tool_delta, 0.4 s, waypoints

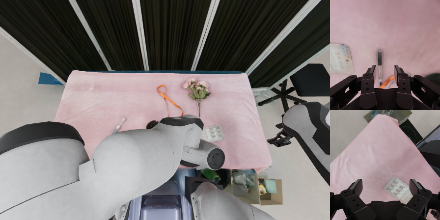R 496 574 127, 0 100 0, -67 0 -74, 85. L 144 763 118, -9 95 31, -97 -2 -23, 34. Camera 849, 1 92 39, 100 -1 0

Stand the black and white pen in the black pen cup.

R500500500500500500500 L497484511502497499501
